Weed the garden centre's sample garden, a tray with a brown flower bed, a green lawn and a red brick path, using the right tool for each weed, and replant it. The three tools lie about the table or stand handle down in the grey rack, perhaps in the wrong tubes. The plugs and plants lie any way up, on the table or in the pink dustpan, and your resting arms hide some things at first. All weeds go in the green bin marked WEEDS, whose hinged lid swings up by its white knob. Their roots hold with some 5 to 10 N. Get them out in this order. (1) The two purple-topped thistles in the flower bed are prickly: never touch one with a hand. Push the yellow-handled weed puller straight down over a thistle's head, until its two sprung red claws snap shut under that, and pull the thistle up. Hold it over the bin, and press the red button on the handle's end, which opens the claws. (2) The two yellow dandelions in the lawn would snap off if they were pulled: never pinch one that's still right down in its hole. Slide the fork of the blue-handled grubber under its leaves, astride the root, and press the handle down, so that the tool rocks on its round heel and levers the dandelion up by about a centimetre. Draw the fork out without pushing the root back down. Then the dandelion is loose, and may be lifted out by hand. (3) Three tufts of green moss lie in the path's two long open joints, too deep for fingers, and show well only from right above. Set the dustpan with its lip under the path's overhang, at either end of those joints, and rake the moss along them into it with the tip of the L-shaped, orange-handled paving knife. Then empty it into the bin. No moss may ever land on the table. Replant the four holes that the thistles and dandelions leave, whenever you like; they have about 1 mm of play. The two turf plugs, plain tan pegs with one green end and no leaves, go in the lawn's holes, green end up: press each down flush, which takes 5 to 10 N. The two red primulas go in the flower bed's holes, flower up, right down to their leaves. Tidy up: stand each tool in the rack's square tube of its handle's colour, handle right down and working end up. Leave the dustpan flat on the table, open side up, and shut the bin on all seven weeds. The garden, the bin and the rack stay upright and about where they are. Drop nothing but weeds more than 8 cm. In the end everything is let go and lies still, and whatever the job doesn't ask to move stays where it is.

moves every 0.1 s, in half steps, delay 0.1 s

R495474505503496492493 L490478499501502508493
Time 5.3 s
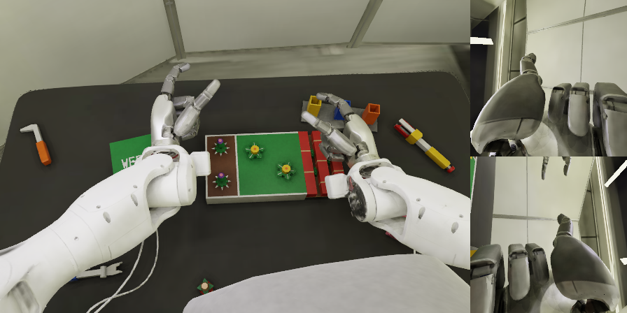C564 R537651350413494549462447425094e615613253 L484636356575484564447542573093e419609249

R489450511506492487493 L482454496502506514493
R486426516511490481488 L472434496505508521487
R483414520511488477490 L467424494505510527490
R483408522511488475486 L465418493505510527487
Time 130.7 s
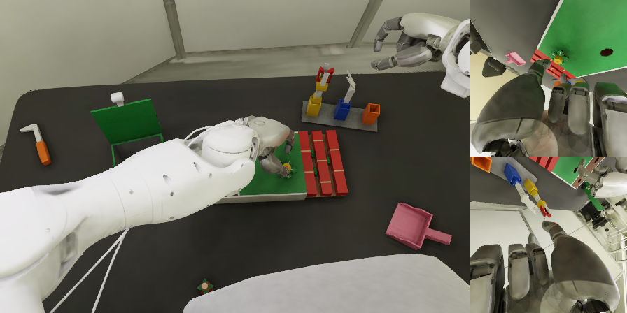C564 R571633371452586516471502404028e614580263 L525669331534594494515501599035e438596266

L510524497
L511522495
L506514497500500500485
L502508498500500500485
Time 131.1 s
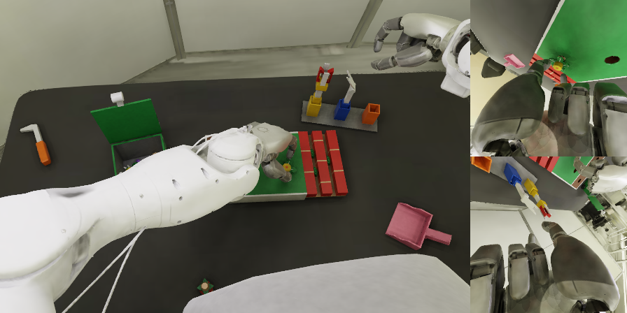C564 R571633371452586516471502404028e614580263 L526673330534594494515501599030e440598266

L500504500500500500473
L500502500500500500479
L500502500500500500488
L500502500500500500488
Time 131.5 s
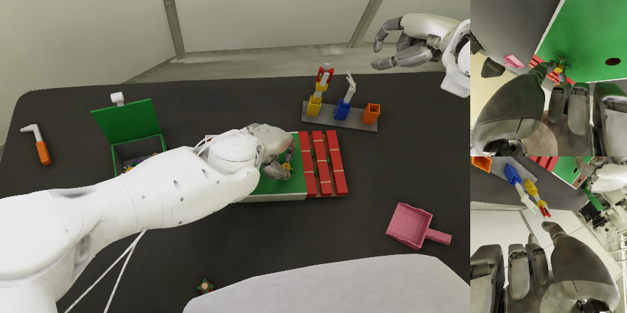C564 R571633371452586516471502404028e614580263 L526673330534594494515501599015e440598266

L500500500500500500488
L500478500
L500456500
L500438500
L500426500
L498436502
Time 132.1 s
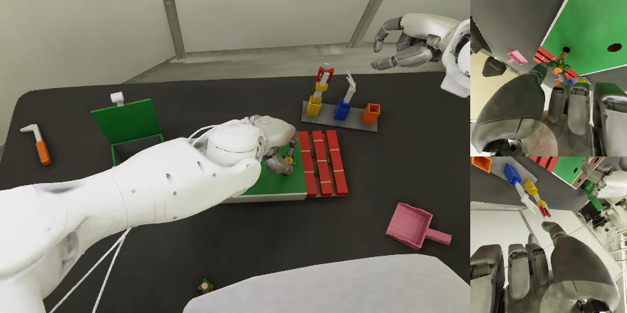C564 R571633371452586516471502404028e614580263 L527661330533594494515501599015e437593266

L498452502
L500476500
L500494502
hold
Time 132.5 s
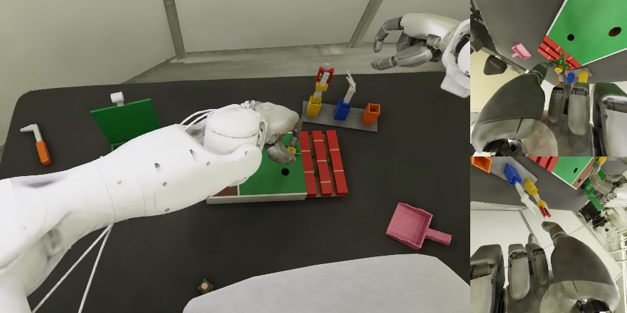C564 R571633371452586516471502404028e614580263 L526655330534594495515500599015e434589266

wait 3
L479498503502502502490e490492497
L425490516509506511490e464474485
L359478530513508524490e434456467
L309470527512508530490e414444446
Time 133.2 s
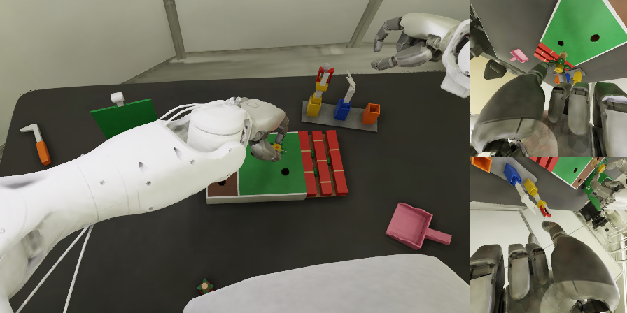C564 R571633371452586516471502404028e614580263 L510653333524597498519497598015e427584261

L285466510510506530490e407442427
L286466488504504529490e410450416
L310470471499500524490e425464413
L355478465496498516490e443478426
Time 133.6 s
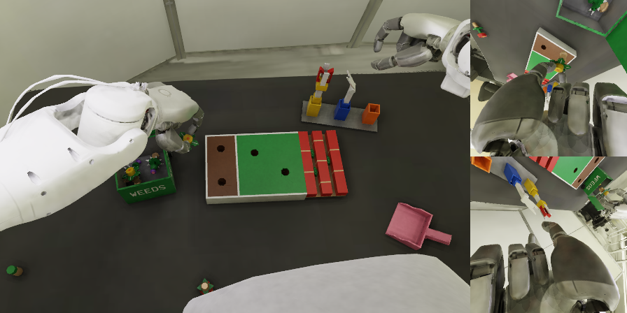C564 R571633371452586516471502404028e614580263 L466646331503600501524499597015e411575248

L415488473497498508490e468490453
L469494490e488496482
L496498499
hold
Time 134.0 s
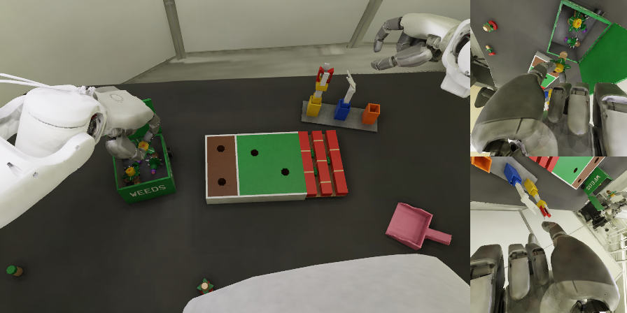C564 R571633371452586516471502404028e614580263 L456644328500600499523501597015e405573240

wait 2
L500526502e503508506
L500574502e510522519
L500584498e512526520
L501542496e505514509
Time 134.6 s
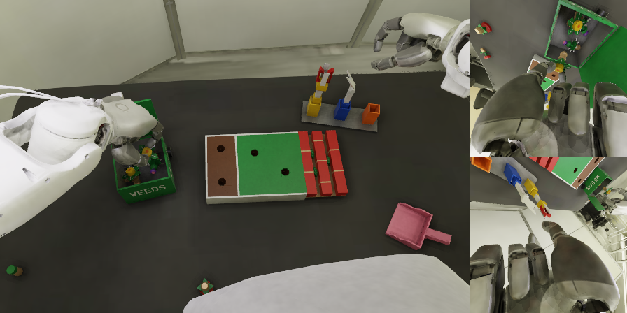C564 R571633371452586516471502404028e614580263 L456656328500600499523501597015e406575242

L500506500
hold
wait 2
L500512500
L500524500
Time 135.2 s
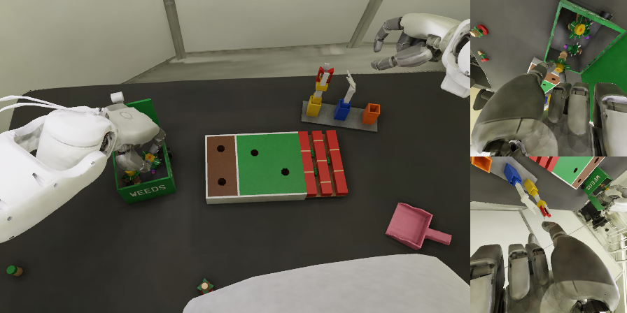C564 R571633371452586516471502404028e614580263 L456657328500600500523501597015e407577243

L500524500
L500510500500500500526
L500502500500500500526
L500500500500500500519
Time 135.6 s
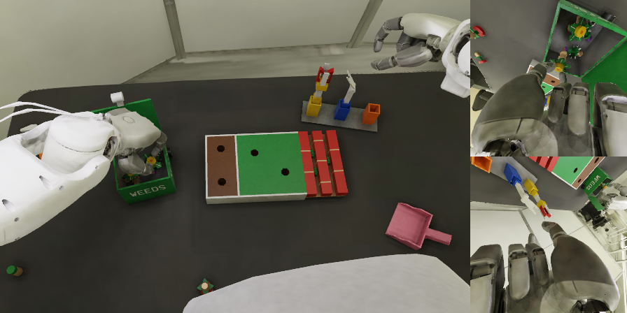C564 R571633371452586516471502404028e614580263 L456660328500600499523501597033e407578244

hold
hold
hold
hold
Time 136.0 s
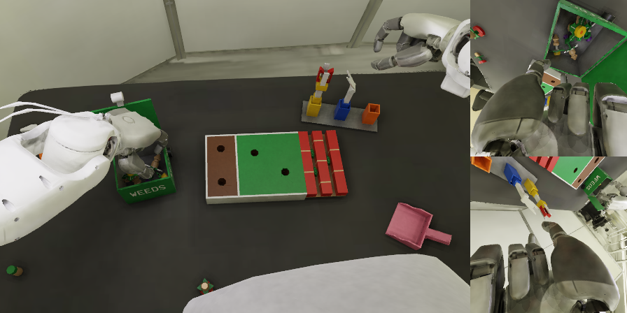C564 R571633371452586516471502404028e614580263 L456660328500600499523501597035e407577243

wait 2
L500482500
L500462500
L500450500
L500446500
L500456500
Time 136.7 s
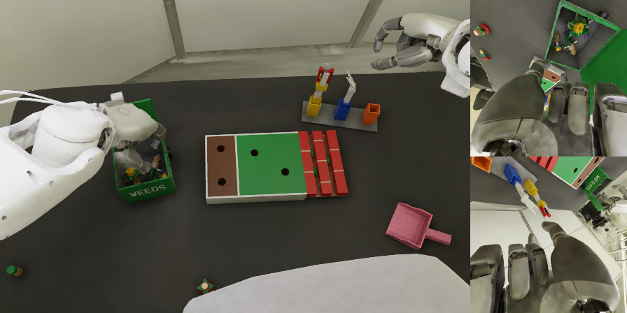C564 R571633371452586516471502404028e614580263 L456651328499600499523501597035e406575242

L500470500
L500486500
hold
hold
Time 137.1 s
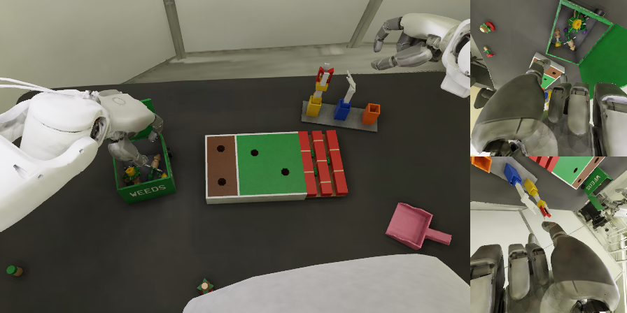C564 R571633371452586516471502404028e614580263 L456647328499600500523501597035e405573240

hold
L500476498
L500452500
L500452502
L500460500
